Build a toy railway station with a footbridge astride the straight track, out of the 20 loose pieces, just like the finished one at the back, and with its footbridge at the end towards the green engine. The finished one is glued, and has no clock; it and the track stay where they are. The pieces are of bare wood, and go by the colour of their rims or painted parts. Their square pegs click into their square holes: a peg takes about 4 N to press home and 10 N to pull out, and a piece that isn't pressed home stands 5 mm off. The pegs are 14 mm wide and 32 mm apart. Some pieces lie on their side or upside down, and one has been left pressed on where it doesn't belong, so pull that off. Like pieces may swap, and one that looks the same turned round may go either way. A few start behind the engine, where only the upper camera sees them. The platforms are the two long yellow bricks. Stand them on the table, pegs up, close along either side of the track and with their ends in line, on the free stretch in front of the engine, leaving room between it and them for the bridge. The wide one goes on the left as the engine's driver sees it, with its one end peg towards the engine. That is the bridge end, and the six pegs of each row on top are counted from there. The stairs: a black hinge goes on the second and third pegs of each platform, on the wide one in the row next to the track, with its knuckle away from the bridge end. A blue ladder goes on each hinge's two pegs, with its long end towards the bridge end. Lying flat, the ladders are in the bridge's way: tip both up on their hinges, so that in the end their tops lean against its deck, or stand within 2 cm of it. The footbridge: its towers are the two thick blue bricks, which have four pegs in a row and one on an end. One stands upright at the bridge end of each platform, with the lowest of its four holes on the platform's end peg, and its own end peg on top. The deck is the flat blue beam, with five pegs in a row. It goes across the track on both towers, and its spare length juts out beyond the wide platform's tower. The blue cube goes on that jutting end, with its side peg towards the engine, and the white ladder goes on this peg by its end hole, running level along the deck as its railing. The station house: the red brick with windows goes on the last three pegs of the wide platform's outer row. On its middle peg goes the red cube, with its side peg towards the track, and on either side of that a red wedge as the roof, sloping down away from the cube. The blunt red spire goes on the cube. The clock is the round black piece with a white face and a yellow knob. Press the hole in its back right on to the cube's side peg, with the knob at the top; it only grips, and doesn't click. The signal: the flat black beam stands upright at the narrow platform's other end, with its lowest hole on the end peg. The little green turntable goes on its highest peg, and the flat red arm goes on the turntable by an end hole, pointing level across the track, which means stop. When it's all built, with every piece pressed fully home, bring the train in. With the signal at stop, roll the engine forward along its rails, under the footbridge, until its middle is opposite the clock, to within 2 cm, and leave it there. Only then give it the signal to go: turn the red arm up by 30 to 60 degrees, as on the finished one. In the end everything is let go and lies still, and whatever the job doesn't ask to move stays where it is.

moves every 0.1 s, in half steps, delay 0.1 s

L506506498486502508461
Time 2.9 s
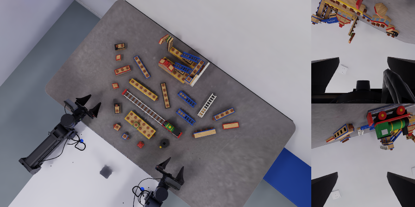C583 R525846214553518583423470556088 L411846301566518573429547553088

L510510497473504517461
L515510497465506520474
L516512495464506519492
L517518493462504520500
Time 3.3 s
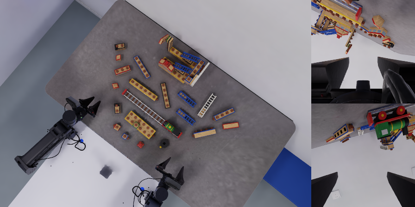C583 R525846214553518583423470556088 L413848301565538566425548546050

L517516493462504520500
L518518494461502518500
L520518493461502518500
L519518491461502518500
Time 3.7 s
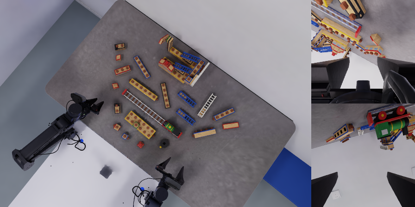C583 R525846214553518583423470556088 L417852299560561552420548536049

L519516491461500518500
L519518491462498520500
L519520491462498520500
L519520491462498520500
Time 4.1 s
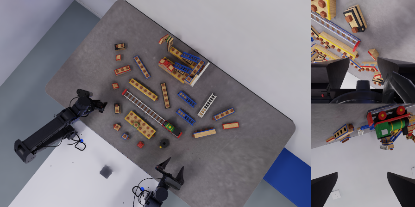C583 R525846214553518583423470556088 L421856298551579534414545525049

L519520489461496521500
L519520489461496521500
L517522490462494523500
L517522490463494524500
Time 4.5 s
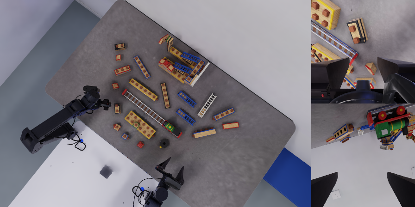C583 R525846214553518583423470556088 L425859296539591514408538513049

L516522488463492524500
L516522488463492524500
L515522487462490525500
L515520487464490526500
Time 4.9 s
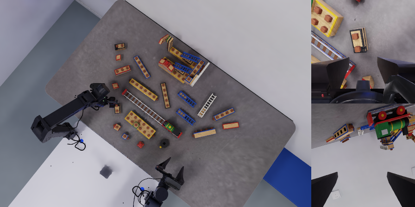C583 R525846214553518583423470556088 L429863294526596494403526502049

L512518486469490525500
L507514490475492520500
L503512490482494516500
L503512490483494515500
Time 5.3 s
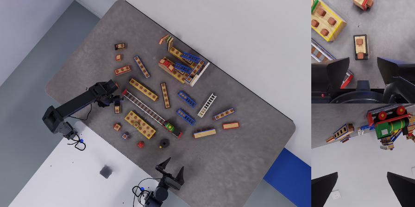C583 R525846214553518583423470556088 L433865293515596478401514494049

L503514490483496515500
L503514490485496516500
L501512492486494515500
L498508494490496510500
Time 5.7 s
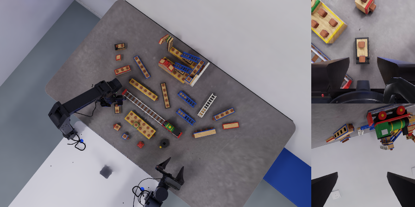C583 R525846214553518583423470556088 L435867292509595470401506491049

L494506495493498507500
L492502496496500505500
L493502497
L493502497
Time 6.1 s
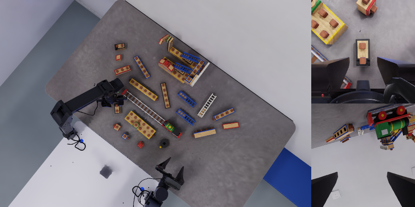C583 R525846214553518583423470556088 L435868292507594468401504490049

L493502497
L494502499
hold
hold
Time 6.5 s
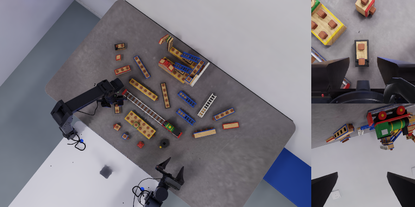C583 R525846214553518583423470556088 L434868291506594467401503490049

hold
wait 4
L505520496497498502500
L508534494495496506500
L511540492494496505500
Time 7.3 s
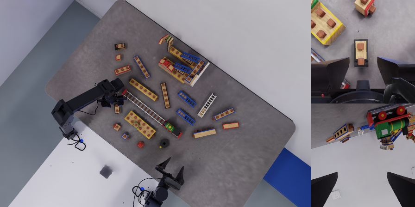C583 R525846214553518583423470556088 L434870291504594466401501489049

L510532490494498505500
L509520491
L506516491
L505514494
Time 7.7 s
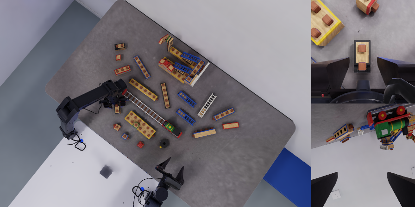C583 R525846214553518583423470556088 L435875290502593463401497488049

L504518492
L503518490
L503518490
L503518493
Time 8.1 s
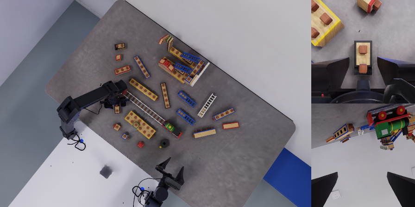C583 R525846214553518583423470556088 L436878290502593464401497488049

L503512493
L503506493499500498460
L503502493499500498460
L504500495499500498465
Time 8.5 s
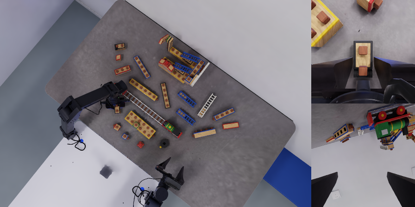C583 R525846214553518583423470556088 L436880290502593464401497487034

L502500496499500498470
L502500496499500498470
L502500496499500498470
L502500496
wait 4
L504478502500498500490
L508456504502496499490
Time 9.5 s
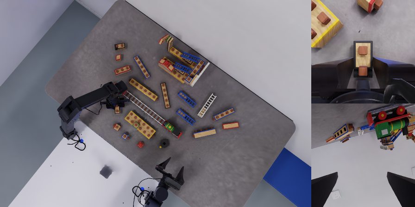C583 R525846214553518583423470556088 L436879289502593463401497487031

L531434519506482498490
L553426533508470497490
L565442539506466498490
L561462537503468500490
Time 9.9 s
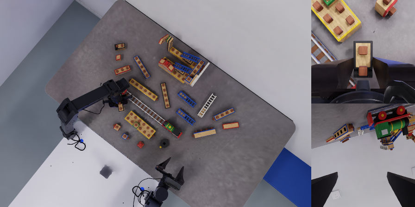C583 R525846214553518583423470556088 L444868293510594467403502476031

L557478535501470504490
L534486523501480504490
L538490525500480503490
L548490532500476503490
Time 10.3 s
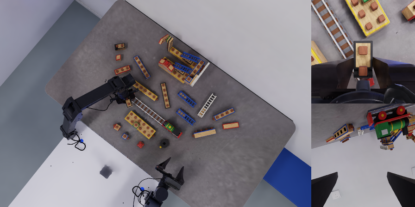C583 R525846214553518583423470556088 L455864297515594470408502461032

L564490540500474500490
L539492526501482502490
L539496526498480501490
L551494532500474500490
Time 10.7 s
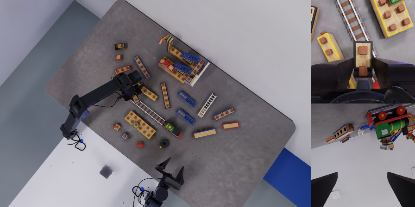C583 R525846214553518583423470556088 L465862302520594472414503450032

L561494537499470498490
L535498524498480501490
L527498520498480501490
L528498522497476502490
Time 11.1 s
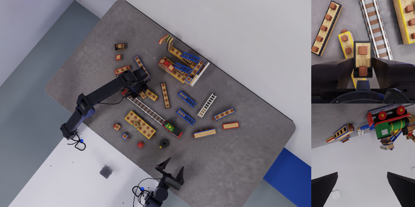C583 R525846214553518583423470556088 L475862307525593475422504438032

L535498524498476501490
L523500518497480502490
L512504513494474505490
L508506511489466508490
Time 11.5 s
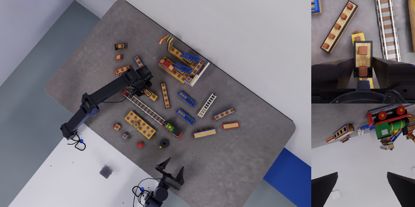C583 R525846214553518583423470556088 L481861310529593477431504428032

L504512509491472509490
L497518507495484506490
L496520505498492504490
L497520507
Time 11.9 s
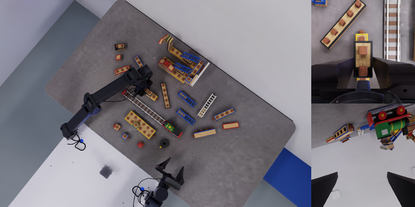C583 R525846214553518583423470556088 L483863310529593476441498419032

L499516508
L497512507501496502490
L497506507
L497500507
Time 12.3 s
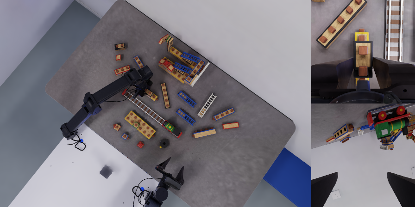C583 R525846214553518583423470556088 L483866310529593476443497418032

L497498507
L497498507
L497498507
L496498505
L496498505
L496500505
L496500505
L498500504
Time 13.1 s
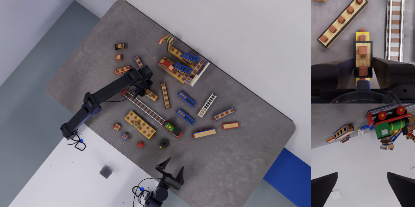C583 R525846214553518583423470556088 L483866311529593476443497418032

hold
hold
hold
hold
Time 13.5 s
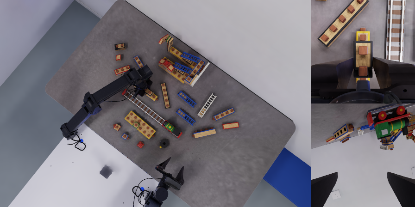C583 R525846214553518583423470556088 L483865311529593477443497418032

L497508500
L494514499
L496510501
L501500504
L502498503
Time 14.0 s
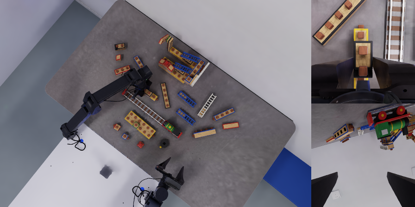C583 R525846214553518583423470556088 L482868311528593476444496417032

L503502500
L502504499
L503502500
L503502500
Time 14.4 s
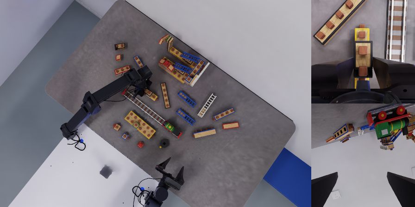C583 R525846214553518583423470556088 L482869311528593476444496417032

L500506500
L499510498
L500510500
L500510500
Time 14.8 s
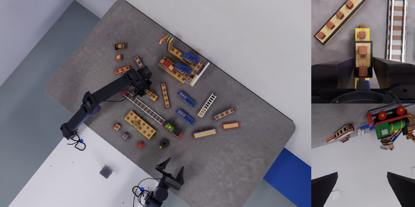C583 R525846214553518583423470556088 L482869311529593477444497417032

L499510498
L500510500
L500510500
L499510498
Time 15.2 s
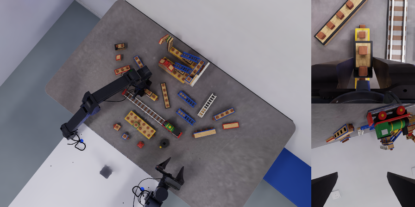C583 R525846214553518583423470556088 L482869311529593477444497417032

L499508498
L500508500
L500508500
L499506498
L499506498
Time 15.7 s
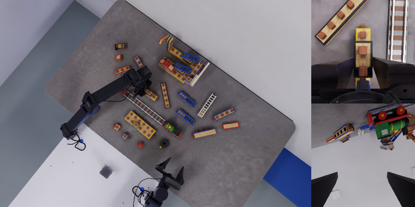C583 R525846214553518583423470556088 L482870311530593477444498417032

L500496497
L498496497
L499496496
L499498498
L499498498
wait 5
L492514499499500506490
L484530499500500510490
L479540498498498514490
L473548500495498516490
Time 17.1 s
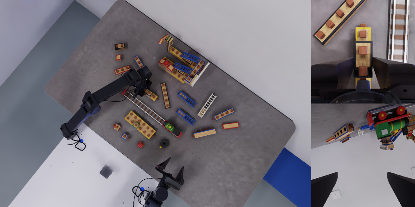C583 R525846214553518583423470556088 L482871311529593477444498417032

L472548498497498517490
L469546495501498514490
L472540498502498516490
L472540498502500520490
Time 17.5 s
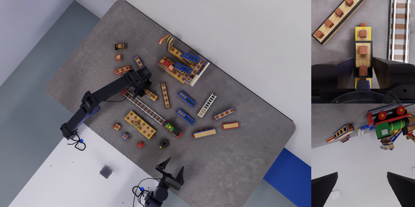C583 R525846214553518583423470556088 L482872311530593478444498417031

L473540500499500523490
L474540502498498524490
L480526502499498516490
L488514501501500504490
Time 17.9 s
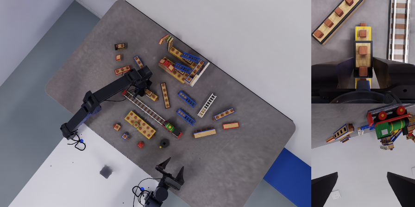C583 R525846214553518583423470556088 L482872311528593476444496417031

L496504501503500500490
L503494500500500497490
L503496500
hold
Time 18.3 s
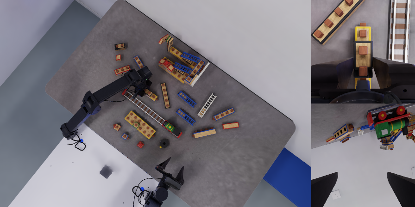C583 R525846214553518583423470556088 L482872311529593477444497417031

hold
L504498502
L504498502
L504498502
L504498502
L504498502
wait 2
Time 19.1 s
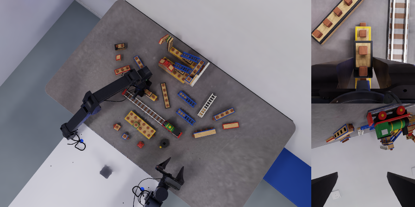C583 R525846214553518583423470556088 L481872311528593477444496417031

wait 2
R482492513496490501461 L501500502502500499515
R467482526491480501461 L501500502502500499515
R464478539481476504474 L501498502500500500513
R469482542473476507494 L496496498
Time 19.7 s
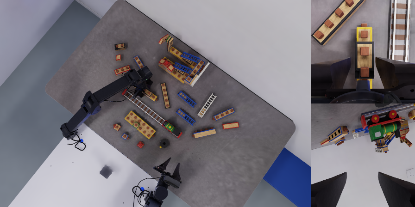C583 R522845217546523586419472551053 L482872311529593477444497417044

R476488549469476505500 L490474500
R480494554466476505500 L487456502
R482498560470476502500 L467442502
R483498562473476500500 L447442499498498504500
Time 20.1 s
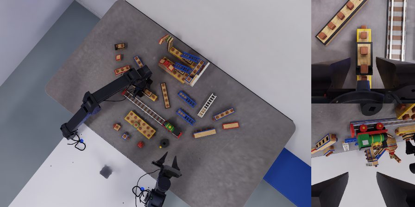C583 R518843226533542585413478544050 L481867311529593477443497418045

R486498549480480500500 L450450499
R486498549482482499500 L442464495498496504500
R487500557482480499500 L430476492496496505500
R487500564482478499500 L422474495498496504500
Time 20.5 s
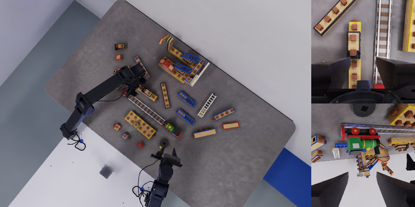C583 R515843236522554581408484536050 L471859310527593475445494417045

R491500539489486498500 L451480501
R490502544490484497500 L453482497501496502500
R489506560488480497500 L440484492500494503500
R488506575485476496500 L422476495500492503500
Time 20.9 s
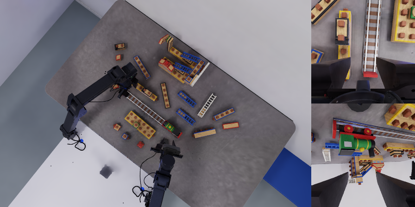C583 R514843246515561578405488528050 L461855309526593475447492416045

R490504547490484497500 L448480500
R490508547492484496500 L450484496503494500500
R492514560489482495500 L439484490503494500500
R491518576488478497500 L422476495503490500500
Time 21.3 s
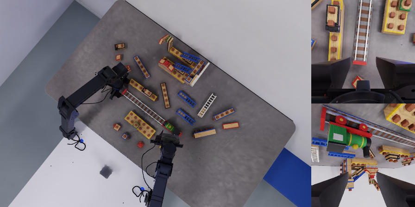C583 R513844257509566575402492519050 L450852308526593476451491413045

R491514546492486499500 L448482500503494500500
R491518546493486497500 L449484498504494499500
R493524559493484497500 L437484491505492496500
R493532572490482497500 L422474495506488495500
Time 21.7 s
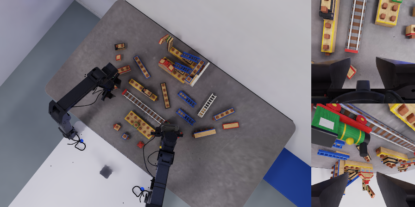C583 R512848268503570571401495510050 L439849306528593478455493411045

R494522546493488497500 L452482498505492496500
R495526544494488499500 L455484496508492497500
R497534554493486497500 L443484492509490496500
R497544567492484499500 L426474494513486493500
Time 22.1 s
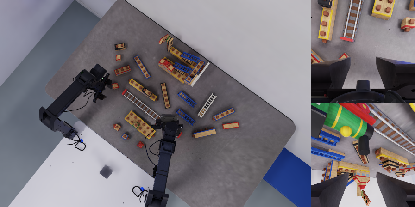C583 R512852278500573569400497503050 L429846305532593483461497408045

R495532541493488500500 L453482497509492496500
R495532541496488501500 L463486497510494497500
R496538552496488498500 L458488496512492496500
R498546558496486498500 L450482496514490495500
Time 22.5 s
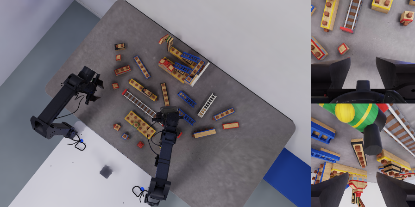C583 R512858288496575566400498496050 L420843304536593491466504406045

R495536541494488499500 L464486499510492497500
R496528532497490500500 L477492499509496499500
R494526529498492501500 L481494501509496499500
R493530527498494501500 L481494501507496500500
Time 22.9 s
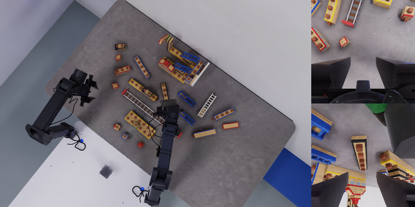C583 R512863296494576565400500490050 L414841304538592498471509405045

R493526525498494501500 L484494502507496500500
R495522521 L486496501504498499500
R496520515498494501500 L488496501504498499500
R495520514 L490496500
